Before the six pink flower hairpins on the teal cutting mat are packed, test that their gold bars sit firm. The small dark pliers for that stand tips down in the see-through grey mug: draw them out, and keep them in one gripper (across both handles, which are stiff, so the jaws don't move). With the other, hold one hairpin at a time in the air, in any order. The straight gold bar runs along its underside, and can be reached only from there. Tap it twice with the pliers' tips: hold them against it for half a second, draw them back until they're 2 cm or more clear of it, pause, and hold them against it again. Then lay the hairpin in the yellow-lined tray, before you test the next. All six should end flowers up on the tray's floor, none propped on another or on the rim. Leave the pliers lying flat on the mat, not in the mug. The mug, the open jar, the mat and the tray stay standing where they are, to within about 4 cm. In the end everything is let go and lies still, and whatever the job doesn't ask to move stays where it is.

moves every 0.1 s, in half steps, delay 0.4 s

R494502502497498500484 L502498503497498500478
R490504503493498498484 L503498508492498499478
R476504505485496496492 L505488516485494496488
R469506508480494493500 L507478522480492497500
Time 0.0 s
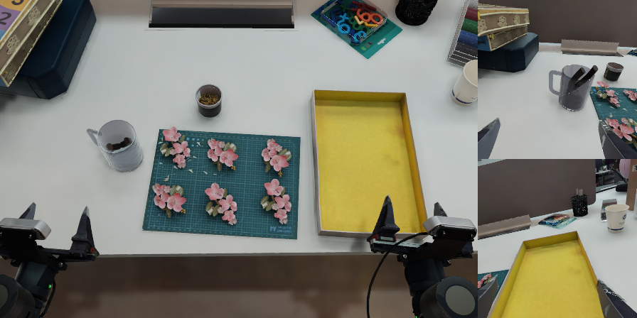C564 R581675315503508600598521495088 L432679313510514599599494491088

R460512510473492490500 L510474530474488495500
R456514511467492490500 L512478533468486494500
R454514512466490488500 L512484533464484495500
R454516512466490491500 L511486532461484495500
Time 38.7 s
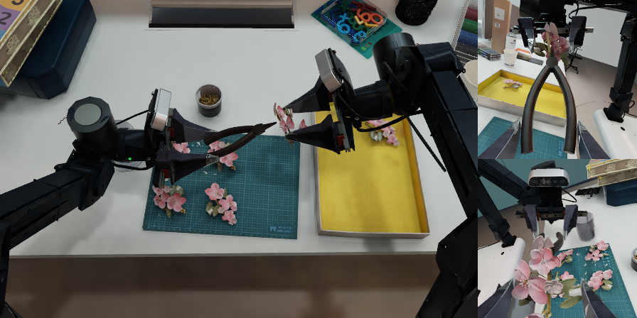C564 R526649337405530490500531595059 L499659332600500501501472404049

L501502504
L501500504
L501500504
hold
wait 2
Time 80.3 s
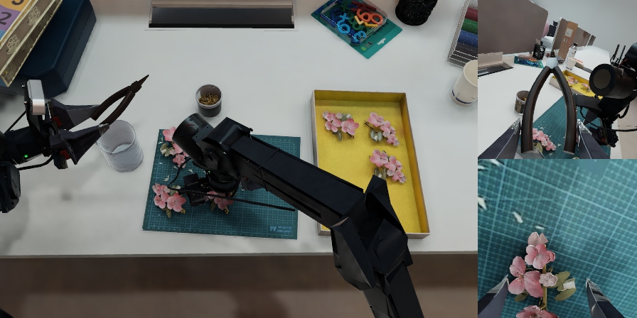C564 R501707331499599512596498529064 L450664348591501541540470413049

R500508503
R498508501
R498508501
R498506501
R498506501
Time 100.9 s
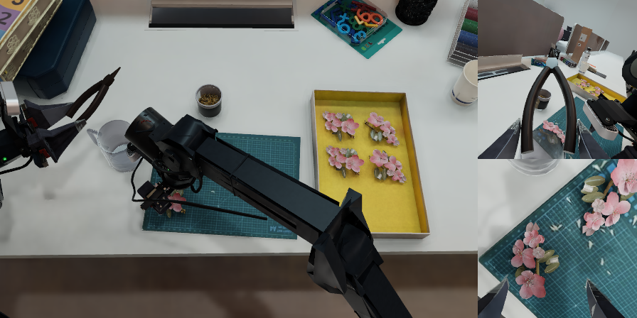C564 R478696330483597517568499573068 L440664350586501551549470418049

R489500496
R496498498
hold
hold
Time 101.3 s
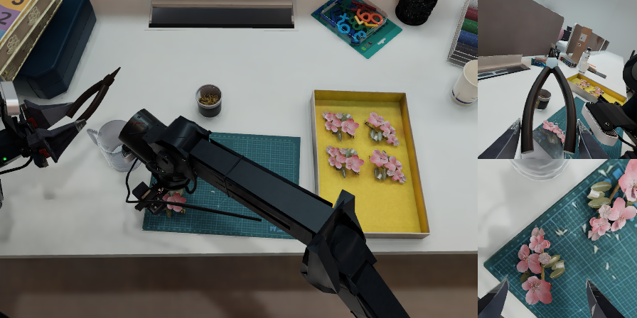C564 R475697330483597517568499573068 L440664350586501551549470418049

hold
R500508500501500502500
R499518498
R496524498
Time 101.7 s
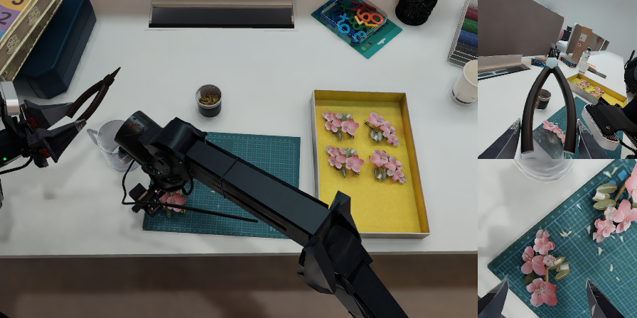C564 R475697329483597517568499573068 L440664350586501551549470418049

R493520500504498505500
R493518500
R491508502
R493504500502498503500
R494504499
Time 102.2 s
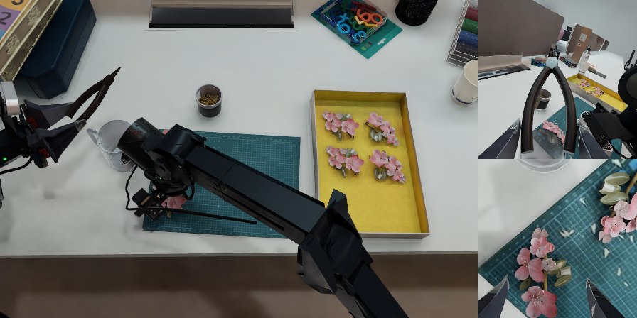C564 R476703328484597516568499573068 L440664350586501551549470418049

R497508500
R497510500
R496508501
R496506501
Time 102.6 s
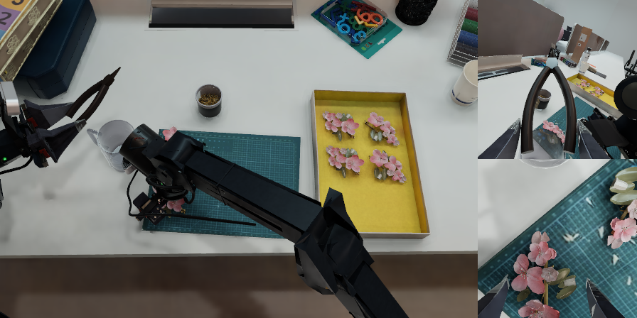C564 R475706328483597517568499573068 L440664350586501551549470418049

R496504501501498502477
R497502500501498502477
R497500500501498502487
R497500500501498502487
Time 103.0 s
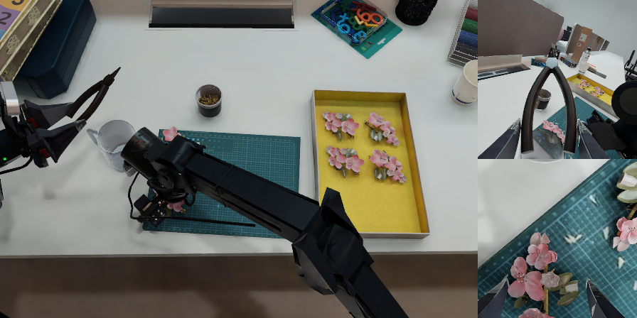C564 R475708328483597517568499573068 L440664350586501551549470418049

R497500500500498500487
hold
hold
hold
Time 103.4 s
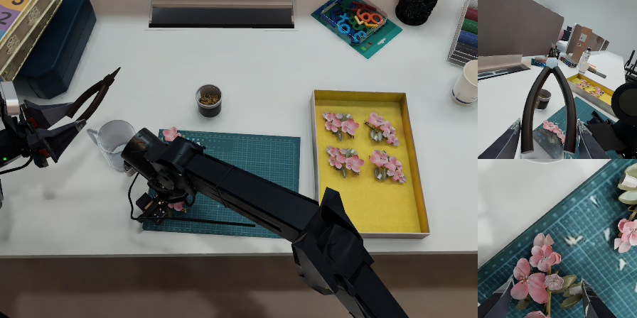C564 R475708328483597517568499573059 L440664350586501551549470418049

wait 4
R502486499500498503490
R502470499500496507490
R511444502501494514490
R518422507504492522490
R516432511503494520490
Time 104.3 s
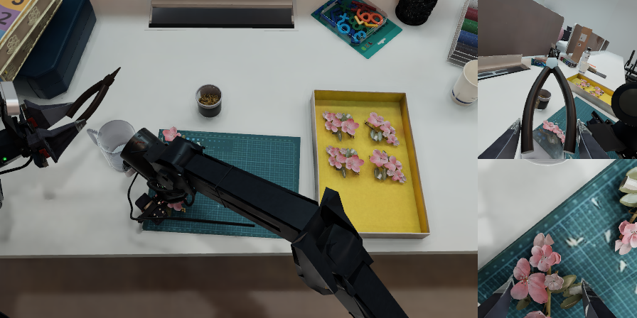C564 R474708328483597517567499574059 L440664350586501551549470418049

R527444510504492522490 L518500497500504500490
R543450507502490523490 L534500492500510500490
R548444514505490526490 L543498490500512500490
R545442513504488529490 L555496486500516500490
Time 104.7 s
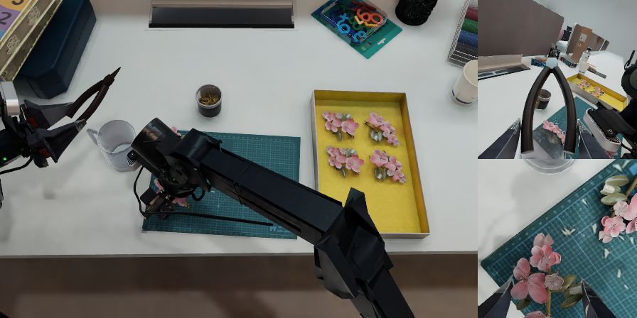C564 R477699329474595517564504576059 L440664350586501551549470418049

R547448509504486529490 L568498484500520500490
R550448510504488529490 L577498482500522500490
R530462507504490522490 L549498488503514500490
R532460506504490522490 L545496486503514500490
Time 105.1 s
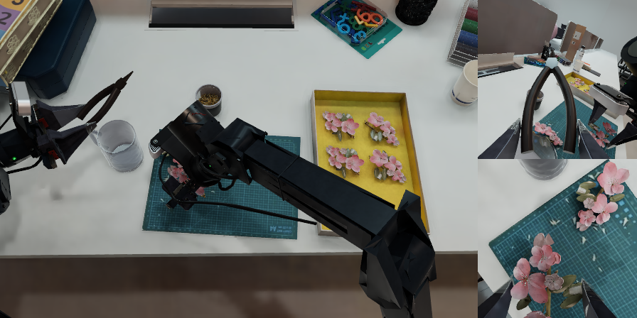C564 R486691330461591517560511579059 L446664349589501546544469416049

R544456505504488525490 L554496482503516500490
R556446511504488529490 L566496475503520500490
R554444509506486531490 L558496477503518500490
R554446505504484529490 L552496479503516500490
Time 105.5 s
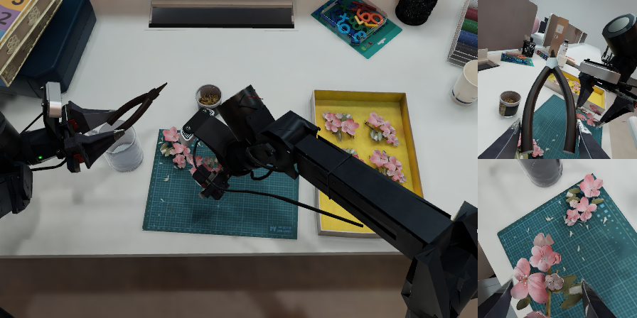C564 R495683332446583515552519583059 L458664346594501534532469411049

R552446503504484529490 L547496479500514500490
R554448502504484529490 L543496480502512499490
R556448501503484530490 L538494481503512500490
R554448499503484530490 L534496482503510500490
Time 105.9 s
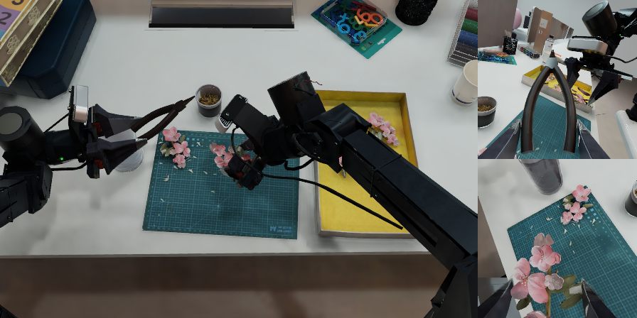C564 R507674335432572513544525586059 L470664341598501522521469407049

R549442498504482535490 L536498481500510500490
R545436496506480541490 L537496480502512499490
R524440492505478544490 L536496481502510499490
R506448491505478544490 L532496483501508502490
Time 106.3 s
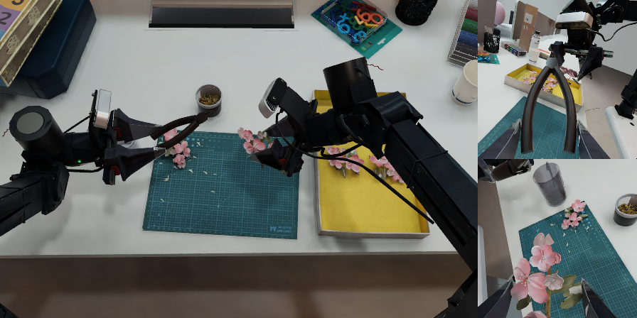C564 R519666337420560510533530589059 L478664337599501513512469406049

R496450491505480544490 L527496490500506500490
R497450492504482542490 L525494494500506500490
R497458492502486533490 L520492497
R500468493502488526490 L520494500
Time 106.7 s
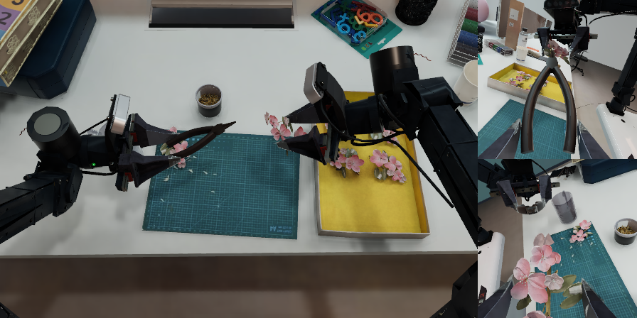C564 R525656338408539502516532593059 L485664332600500505505469405049

R501478494500494517490 L517496502
R501486494498496511490 L517494502500500500490
R501488494498498507490 L512494503
R501488494498498507490 L512494503
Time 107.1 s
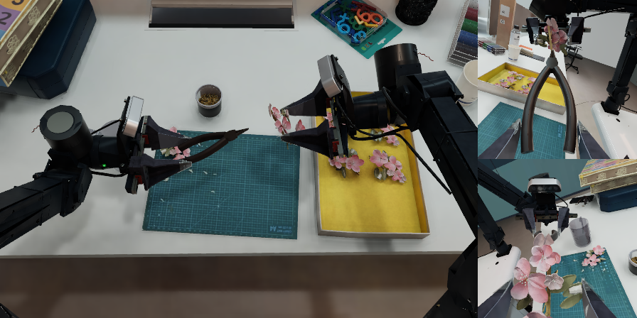C564 R524650337402521495502531595059 L489663331600500502502469405049

R500490497498498507490 L511494504
R500490497499498506490 L511494504
R500494497 L511494504
L511494504
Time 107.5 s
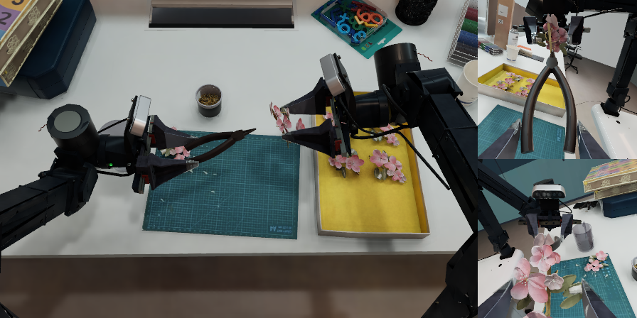C564 R524649337402519494501531595059 L491662331600500501502469405049

L511494504
L511494504
L508496504
L505498504
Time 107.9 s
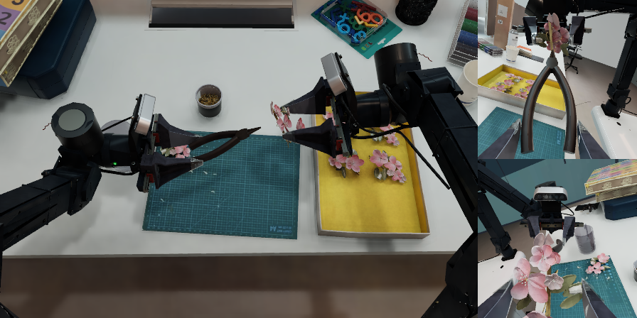C564 R524648337402517494499531595059 L493662331600501501502470405049

L502498503
L502498503
L501498504
L501498504
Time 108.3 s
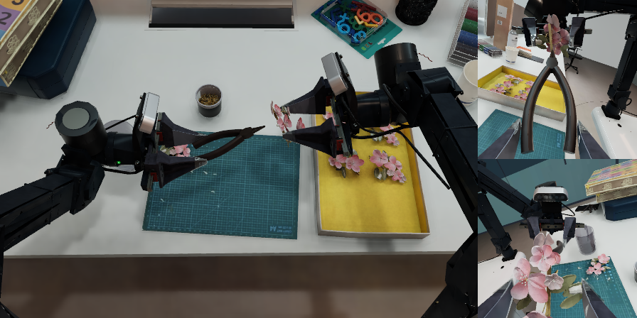C564 R524648337402517494499531595059 L495661331600501502502470405049

hold
hold
hold
hold
L506500501
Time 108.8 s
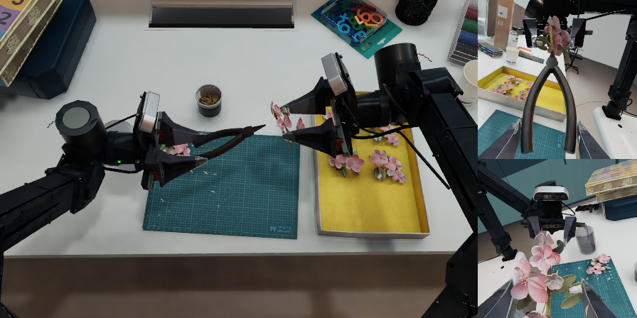C564 R524648337402517494499532595059 L495661332600501502502470405049

L508498501
L510498503
L510496503
L510498503
L511498502
L508498501
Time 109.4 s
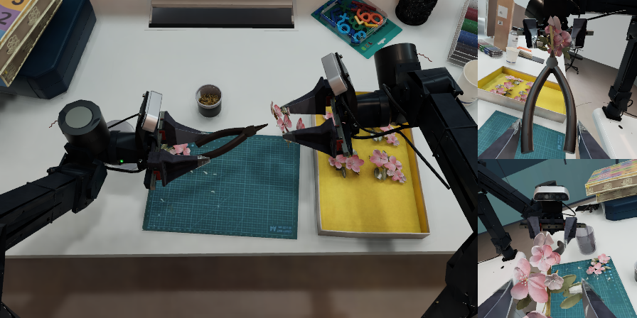C564 R524648337402517494499532595059 L496661332600501502502470405049

L507498502
L504496502
L506496501
L506496501
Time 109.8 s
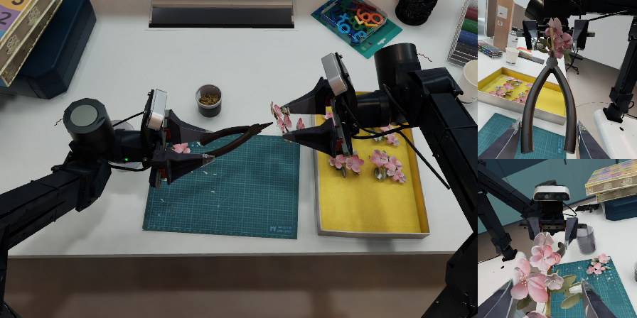C564 R524648337402517494499532595059 L498660332600501502502470405049

L506496501
L506496501
L507496502
L500500500
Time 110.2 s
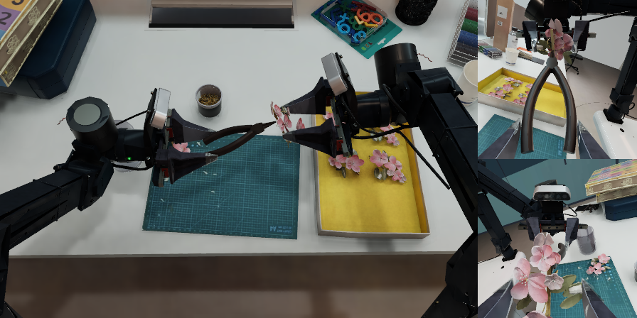C564 R524648337402517494499532595059 L499660333600501502502469405049

hold
hold
hold
hold
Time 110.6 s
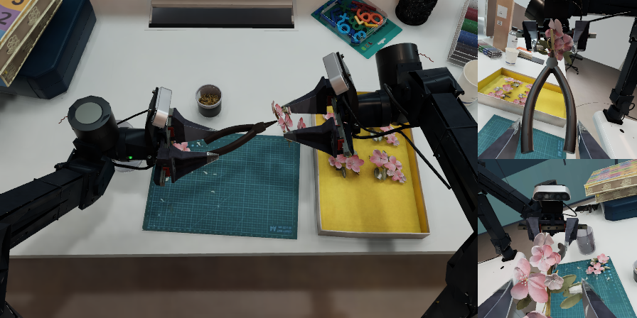C564 R525648337402517494499532595059 L499660333600501502502469405049

hold
hold
hold
hold
L486506498
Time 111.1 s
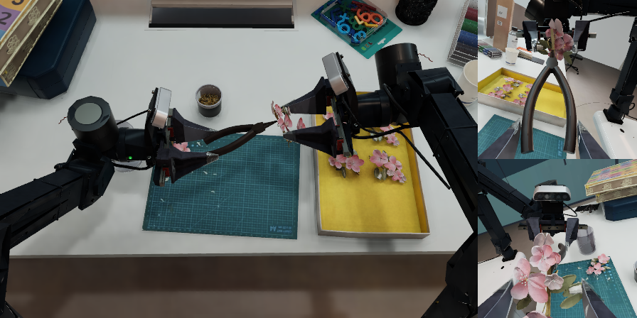C564 R525648337402517494499532595059 L499660333600501502502469405049

L469512496
L460516493
R506500505 L458514491
R505500504 L476506491
R502500503 L490500493
L495498494
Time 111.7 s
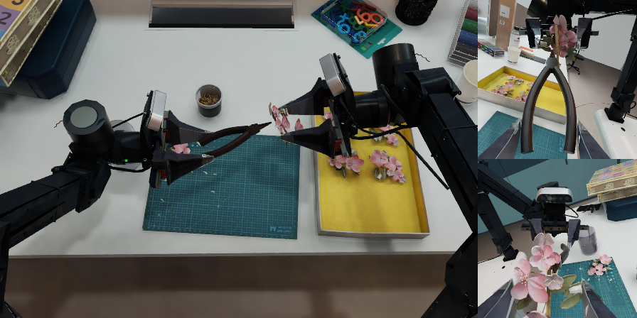C564 R524648336402516493498532595059 L495662333600501504504469405049

L496498495
L498498494
L496498495
L510494497
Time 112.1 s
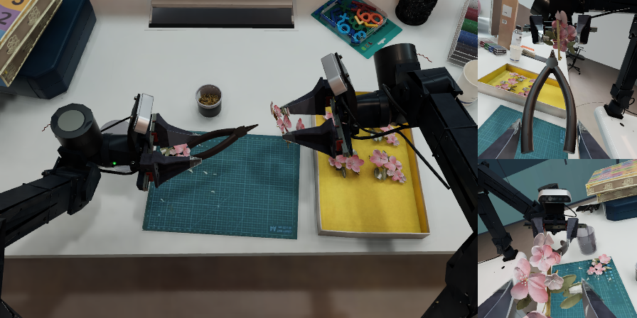C564 R524648336402517493499532595059 L492663332600501503504469405049

L521492502
L524490505
L515494506
L512496506
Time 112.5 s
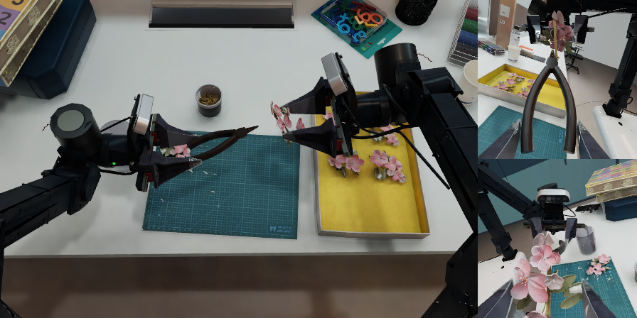C564 R524648337402517493499531595059 L492663332600500502502469405049

L513496508
L516494508
L515496506
L510500507
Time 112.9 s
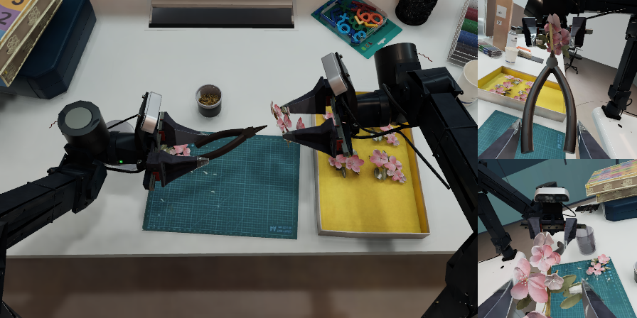C564 R524648337402517493499531595059 L496661332600500501501470405049

L508502507
L510500507
L508500507
L504502505
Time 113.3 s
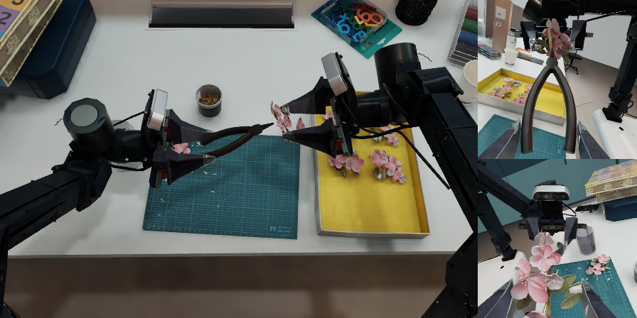C564 R524648337402517494499531595059 L498660332600500501501470404049

L504502505
L504502505
L504502505
L504502505
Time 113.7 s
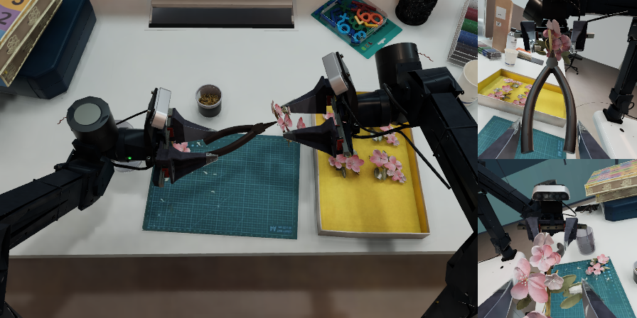C564 R525648337402517494499531595059 L499659332600500501501470405049

L502502503
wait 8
R514508495498504494490 L477510500
R530516493498508487490 L454518495
R554528489497510480490 L446516498500498500490
R572532489499512478490 L452504499502500499490
R575534486499512478490 L457496500504500499490
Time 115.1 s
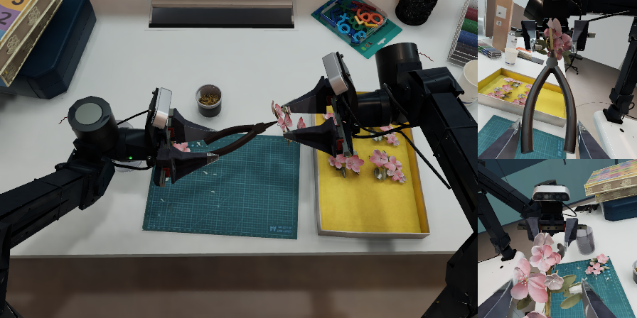C564 R525648337402517494500532595059 L499660333600501502502469405049

R574536485500510477490 L457498500502498499490
R574534485500510477490 L456500501502498499490
R575534483499510478490 L456500501502498499490
R552524486499506486490 L469498496
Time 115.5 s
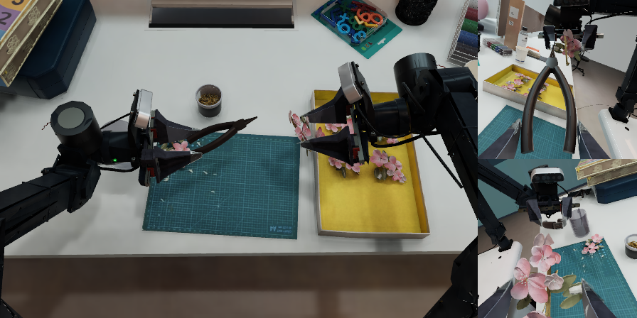C564 R536654335404530500511535593059 L490663336600501508508469405049

R550524487501506484490 L471500494502500499490
R562528486500508483490 L465500496503500500490
R575534483499510478490 L457500503503498500490
R552524486499506486490 L470500497
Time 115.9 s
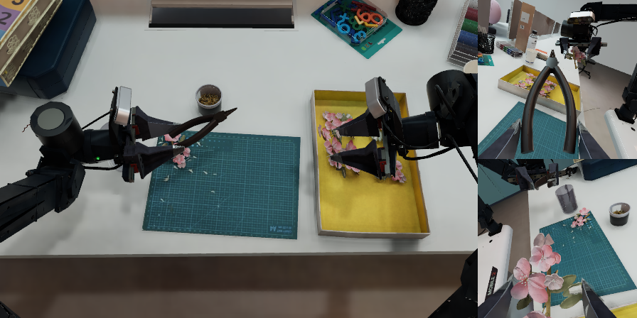C564 R548660332409541505520534592059 L483663339599501515514469406049

R552522486499506486490 L470498497502500499490
R564528485498508481490 L464500499502498499490
R574534482496510478490 L457502503500496500490
R552524486498506484490 L469504496
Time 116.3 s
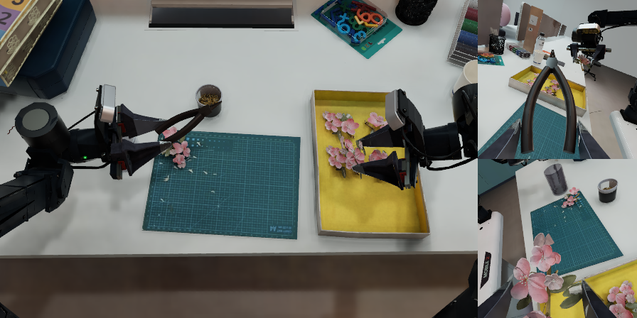C564 R557665330413549508527533591059 L478663340598501519518469407049

R551526484498506484490 L471504494498500501490
R560534483498508481490 L465502496500498500490
R568538484499510478490 L460500500500496500490
R553552487498512474490 L456500501503494500490
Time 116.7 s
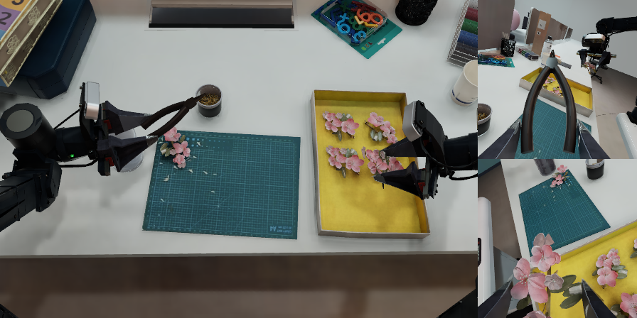C564 R568670328420559512535530589059 L472663343597500524523470408049

R540566490497514470490 L451500502500494500490
R528574497495516466490 L448500504500492500490
R520574503495518466490 L448500504502492499490
R514562505496518465490 L447500503502492499490
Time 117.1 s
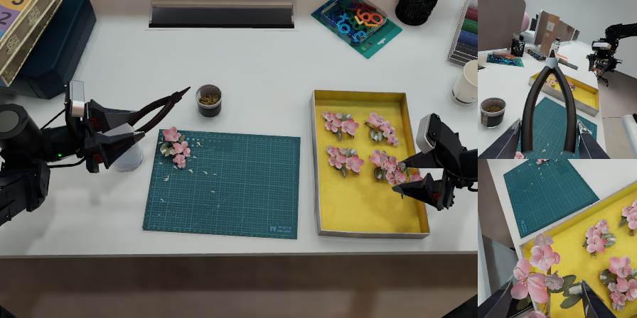C564 R578676325428567514543527586059 L466663345595501530529469409049

R514554505496520465490 L446500501500492500490
R515544506496520465490 L448502497498492501490
R516542505496522465490 L448502497498490501490
R518534504496522465490 L446500495501490502490
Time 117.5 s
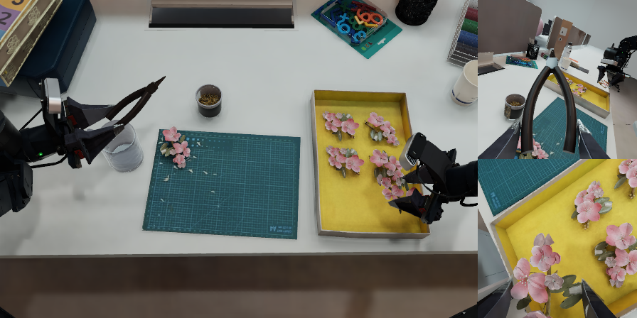C564 R580690324444581517554521582059 L456663348592500539537470412049

R517528502496520468490 L449500496503492500490
R515516504498516477490 L468500491
R514510502500512483490 L478502491500500500490
R514508502500512483490 L477502490500500500490
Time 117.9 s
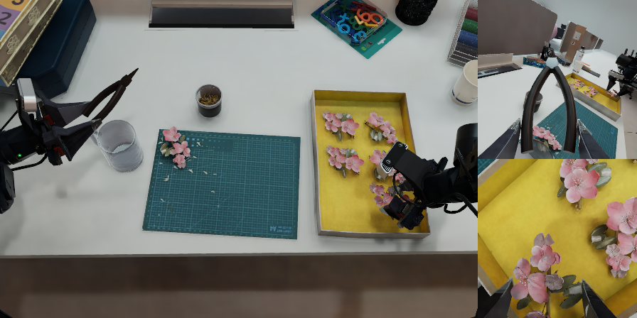C564 R581700324466592518566509575059 L444663351587501549547469417049

R513514500500508487490 L478504491498500501490
R512518503500506493490 L484502489500500500490
R512518503 L492502489
R511514502 L493500488
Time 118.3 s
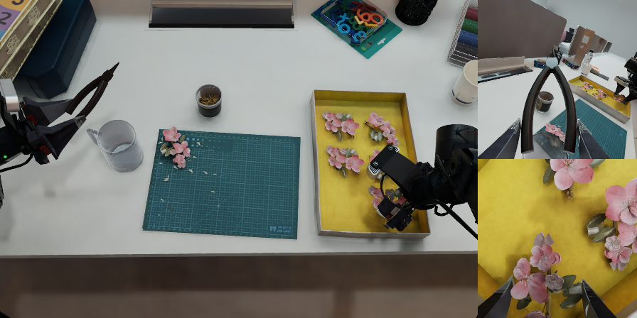C564 R581702324479596518571502570059 L438663351584500554552470420049

R510514500 L494504489
R511516502 L492504489498504501490
R511518502 L490502490
R511518502 L490502490500502500490
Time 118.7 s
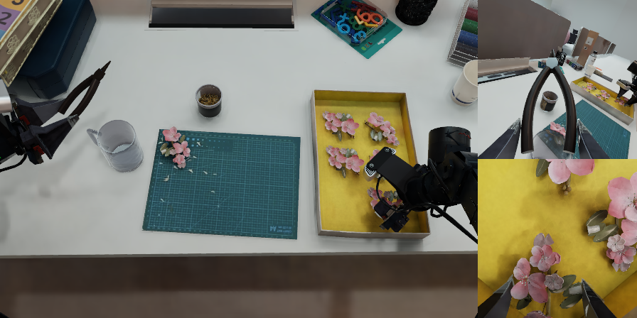C564 R581705324481596518572501569059 L436663352583500556553470421049

R511512502 L496500488
R511504502 L499500488
R510502500 L500502487
R510502500 L500504487
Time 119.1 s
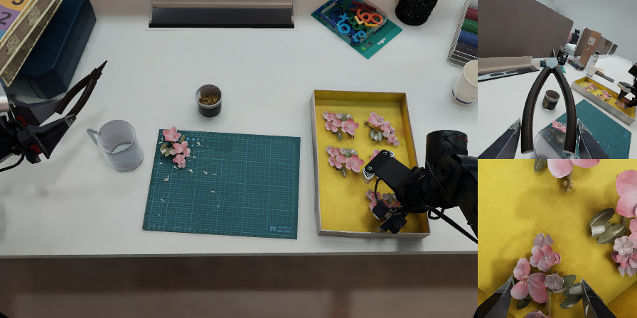C564 R581707324481596518572501569059 L435663352582501557554469422049

R510502500 L500502490
R510502500 L501500494
R508502501
R506502501
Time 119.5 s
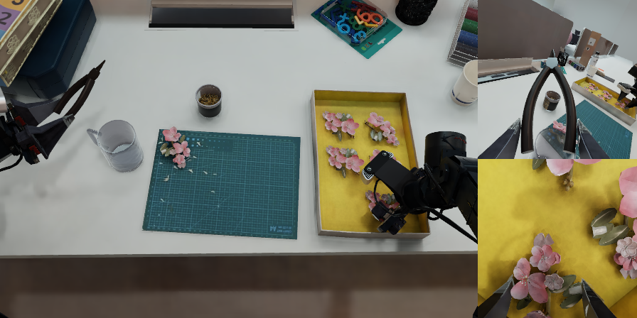C564 R581708324481596518572501569059 L434663352582500557554470422049

hold
hold
hold
hold
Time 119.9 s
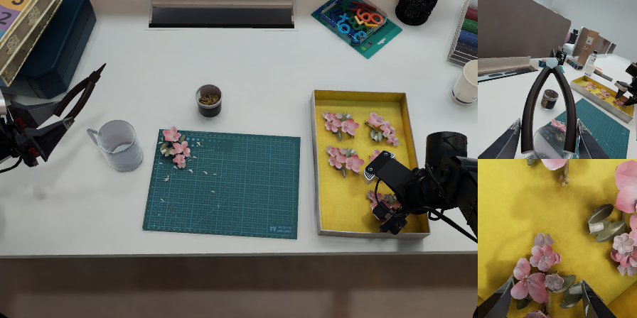C564 R582708324482597519573500569059 L434663351583500556553470421049

R500500500500500500514
R500500500500500500509
R500498500500500500505
hold
R499486498
